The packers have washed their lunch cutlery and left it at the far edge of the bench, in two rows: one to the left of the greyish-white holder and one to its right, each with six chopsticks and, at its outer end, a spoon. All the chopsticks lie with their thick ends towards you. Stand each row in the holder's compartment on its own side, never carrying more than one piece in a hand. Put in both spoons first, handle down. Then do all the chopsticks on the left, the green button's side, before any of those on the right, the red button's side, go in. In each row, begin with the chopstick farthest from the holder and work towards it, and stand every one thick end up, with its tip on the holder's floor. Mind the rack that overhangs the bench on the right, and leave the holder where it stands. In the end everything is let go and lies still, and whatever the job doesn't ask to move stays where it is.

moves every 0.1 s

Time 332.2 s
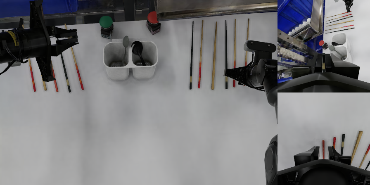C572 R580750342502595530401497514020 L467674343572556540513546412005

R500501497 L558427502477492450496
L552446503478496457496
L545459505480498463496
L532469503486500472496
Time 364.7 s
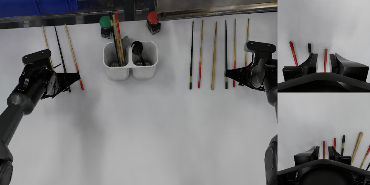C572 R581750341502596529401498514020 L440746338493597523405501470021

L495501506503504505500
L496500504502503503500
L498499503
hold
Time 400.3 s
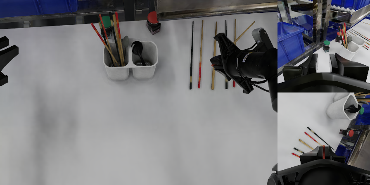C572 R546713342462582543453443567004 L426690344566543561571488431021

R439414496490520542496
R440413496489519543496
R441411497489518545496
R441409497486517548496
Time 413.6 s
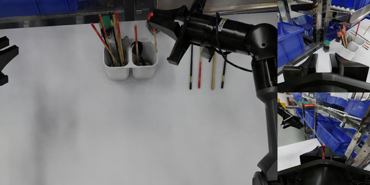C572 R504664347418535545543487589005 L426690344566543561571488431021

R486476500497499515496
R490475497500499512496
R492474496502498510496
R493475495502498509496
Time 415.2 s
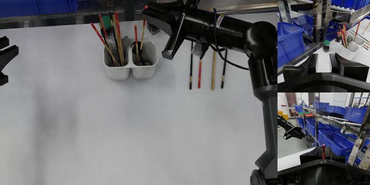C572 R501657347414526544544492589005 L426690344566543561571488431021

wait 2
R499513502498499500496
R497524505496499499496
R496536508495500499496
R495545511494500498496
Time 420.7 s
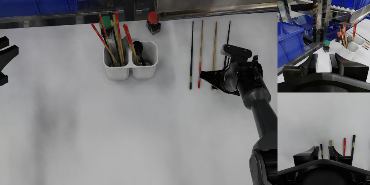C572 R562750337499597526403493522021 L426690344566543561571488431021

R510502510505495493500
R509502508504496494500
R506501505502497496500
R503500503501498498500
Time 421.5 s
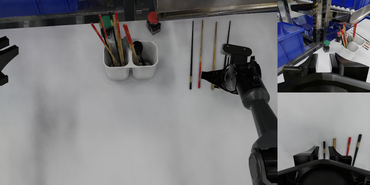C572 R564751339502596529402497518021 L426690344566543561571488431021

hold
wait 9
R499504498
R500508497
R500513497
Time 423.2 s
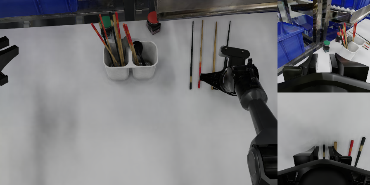C572 R564755340502595530401497517021 L426690344566543561571488431021

R501511496
R501508496
R501508495
R501508494498501499479
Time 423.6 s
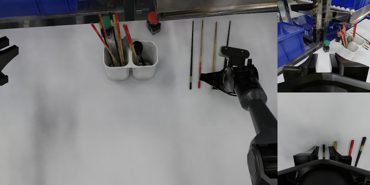C572 R564755341502595531401497517015 L426690344566543561571488431021

R501508494498501499479
R501508494498501500491
R500507494
R500507494
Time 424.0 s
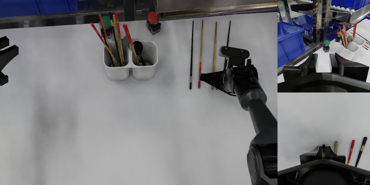C572 R564755341503595531401497517005 L426690344566543561571488431021

R500507494
R500501494
R500495494
R498485494499502501496
R496476494500503502496
R485463497504510510496
R474454501509516517496
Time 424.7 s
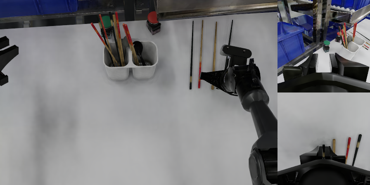C572 R562750340501595532403493521005 L426690344566543561571488431021

R462441502509526528496
R455432502507532535496
R451423501501533540496
R450418500497531543496
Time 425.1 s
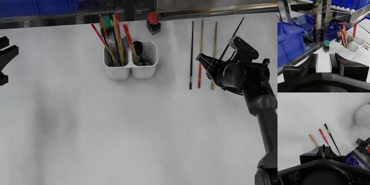C572 R549731340481590540423461551005 L426690344566543561571488431021

R450413499493527543496
R450411497491523543496
R453410496490522543496
R455409496490521544496
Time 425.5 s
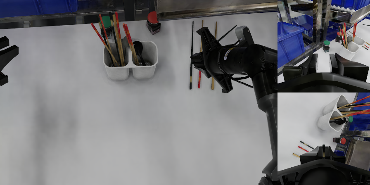C572 R533707341456580540462443573004 L426690344566543561571488431021

R456406497489521545496
R456404498489520547496
R455403499486519549496
R455403500485518552496
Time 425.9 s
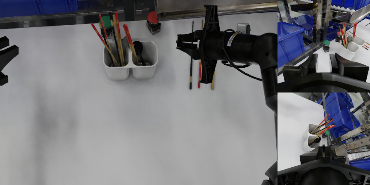C572 R520681343435561545509447584004 L426690344566543561571488431021

R455414501482514550496
R455426502481510549496
R459445505482505542496
R464461508484503536496
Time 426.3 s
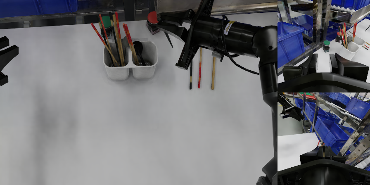C572 R508664345420540546539476589005 L426690344566543561571488431021

R474472507488501527496
R481476504492500521496
R487475500497499516496
R491474497500499512496
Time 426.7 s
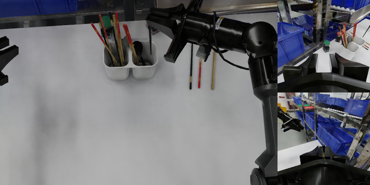C572 R503664348417534544544491590005 L426690344566543561571488431021

R493474496502499510496
R494475495502499509496
R494475495502498509496
R494475494502498509496
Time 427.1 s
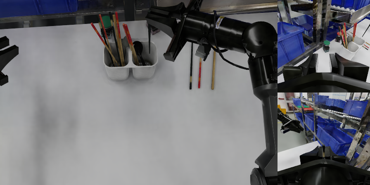C572 R503663348416532545544491589005 L426690344566543561571488431021

R495477494502498508496
R496483495501498506496
R497488496501499504496
R498492496
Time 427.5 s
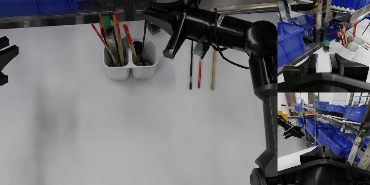C572 R502658348414526545544493589005 L426690344566543561571488431021

R499497497
R500499498
R500501499
R500502499
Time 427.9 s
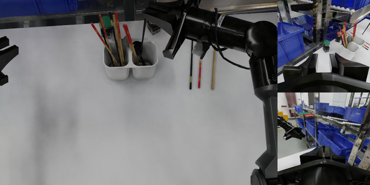C572 R501657347414525544544493589005 L426690344566543561571488431021

R500502499
R500502499
R500502500
R500502500
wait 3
R499513503498500499496
R498524506497500499496
R496534508496500498496
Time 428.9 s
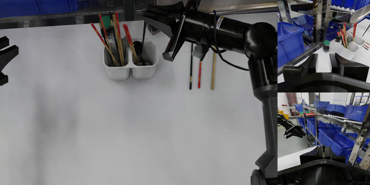C572 R501661347414527543543494590005 L426690344566543561571488431021

R496540511495500498496
R495546515494501498496
R496549516494501499496
R496550516494501499496
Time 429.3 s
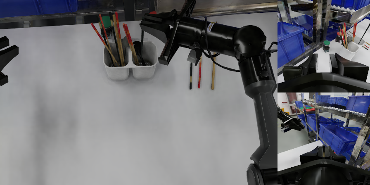C572 R500674350414531541543498590005 L426690344566543561571488431021

R496548515494501499496
R496544513494501498496
R496540511495500498496
R496533508496500499496
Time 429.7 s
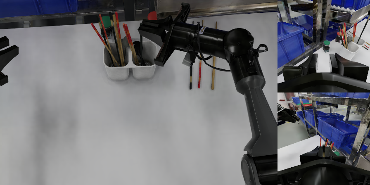C572 R499688354416535541544502590005 L426690344566543561571488431021

R496529506496499499496
R496521504497499500496
R497514502
R498507500499499500518
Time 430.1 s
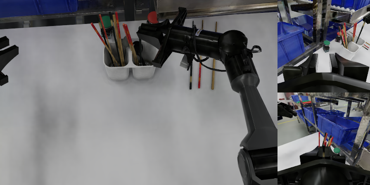C572 R498695356416537540544504590007 L426690344566543561571488431021

R498503499499499500518
R498502499499499500513
R498502499
R499502499
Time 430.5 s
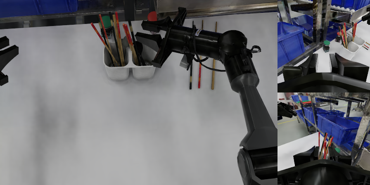C572 R498695356416537540544504590021 L426690344566543561571488431021

R499502499
R499501499
hold
hold
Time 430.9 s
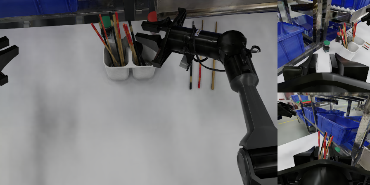C572 R498696356416537539544505590021 L426690344566543561571488431021

R499499498
R499499498
R499499498
hold
R502494498
R505489497
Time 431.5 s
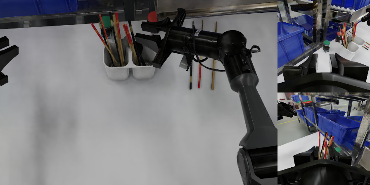C572 R498695355416537538543506590021 L426690344566543561571488431021

R509482495501500499500
R514476494
R528479489507498493500
R540486485511497488500
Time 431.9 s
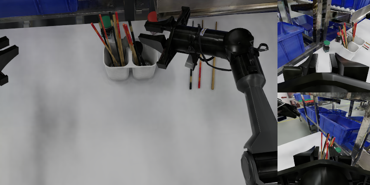C572 R502690352416539537541502591021 L426690344566543561571488431021

R555505477517492478500
R564522471521489471500
R564540471523483464500
R561550474523480460500
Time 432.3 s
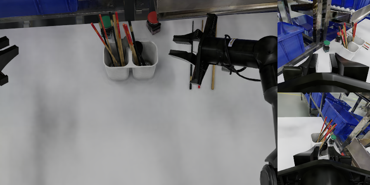C572 R520696343425556536523471593021 L426690344566543561571488431021

R552557481521476458500
R546560487520474457500
R540561493518471457500
R537561498517469457500
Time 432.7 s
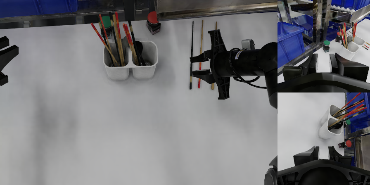C572 R534712337445578529476452584021 L426690344566543561571488431021

R534562502516467458500
R532565504514465459500
R533566505513464459500
R535564506512463459500
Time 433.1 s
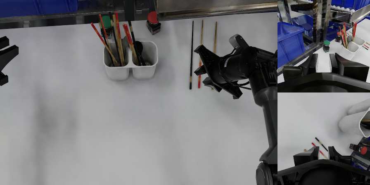C572 R543730336469592525430460559021 L426690344566543561571488431021

R535558508511464461500
R534552510511465463500
R530543511510470469500
R527536511509474473500
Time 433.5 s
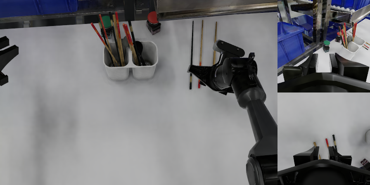C572 R550744337490596525406483528021 L426690344566543561571488431021

R522526510507480480500
R518519509505485484500
R514513508504490489500
R511509507504493491500
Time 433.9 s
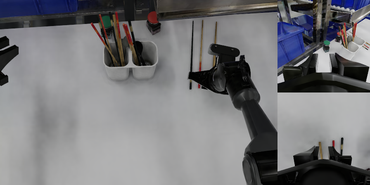C572 R553748337497596526402492517021 L426690344566543561571488431021

R510507506504494493500
R509507506504494493500
R510507505504495494500
R510506506503495494500
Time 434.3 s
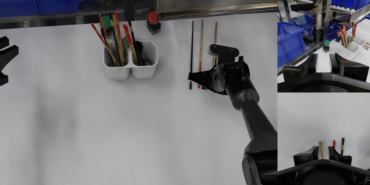C572 R554749338498596528401494515021 L426690344566543561571488431021

R508505505503495495500
R506503504502497496500
R504501502501498498500
R502501501
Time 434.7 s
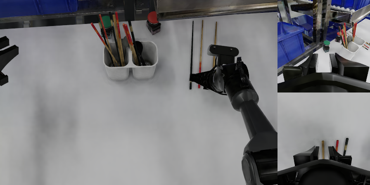C572 R556750339501596529401497511021 L426690344566543561571488431021

hold
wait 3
R500503499
R500508497
R500512497
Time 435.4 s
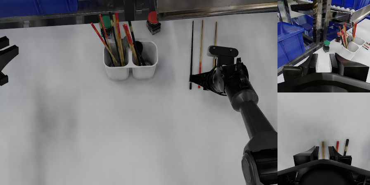C572 R556752339501596529401497511021 L426690344566543561571488431021

R500515498
R500515500
R500513500
R500510500
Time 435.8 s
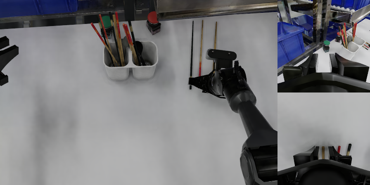C572 R556755339500596529401497511021 L426690344566543561571488431021

R501507500
R501507498
R501507497
R500508497499501500479
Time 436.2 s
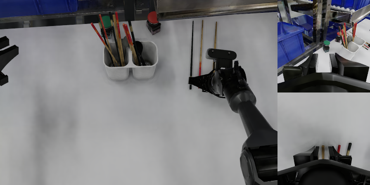C572 R556755339500595531401497510015 L426690344566543561571488431021

R500507497499501500479
R500507496499501500491
R500507496498501500495
R501507496498501500495
R501507496498501500495
R501501496
R501495496
R499485496499502501495
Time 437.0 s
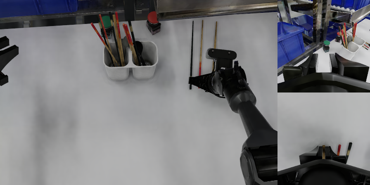C572 R556755339501595531401497510006 L426690344566543561571488431021

R498475496500503502495
R488464498503510510495
R479454503508516517495
R469441505509526527495
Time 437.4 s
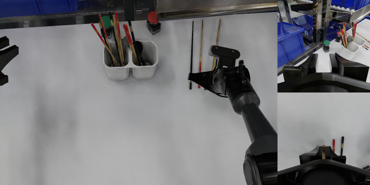C572 R552747339495594534403488520006 L426690344566543561571488431021

R463432505507532534495
R459422503501534540495
R457416500496534543495
R457409500492530544495
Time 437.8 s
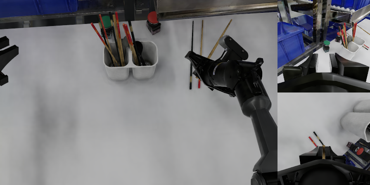C572 R539727339473588539428455553006 L426690344566543561571488431021

R458406499490528544495
R459404498489525545495
R460403498488523545495
R461401499488522546495
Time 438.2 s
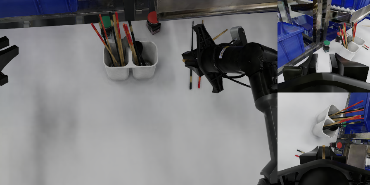C572 R527702340450577540472442576006 L426690344566543561571488431021

R461399500488521547495
R460399501486520550495
R460400502484519552495
R461412502482515551495
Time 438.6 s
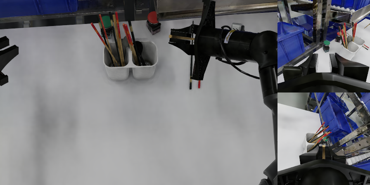C572 R515677343430555545519453586006 L426690344566543561571488431021

R462425503481511548495
R465445505483506541495
R468458507484504536495
R475468505489501528495
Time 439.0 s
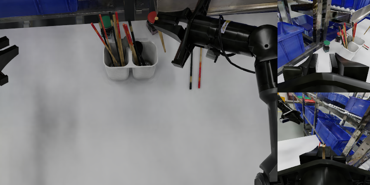C572 R506666347419538545541483589006 L426690344566543561571488431021

R481471502493500522495
R487471499498499516495
R491470496501499512495
R493470495502498510495
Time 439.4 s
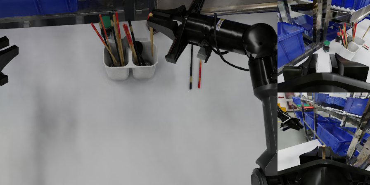C572 R504666349417534544544492589006 L426690344566543561571488431021

R493470494503498510495
R493470494503498510495
R493471493503498509495
R494474494503498508495
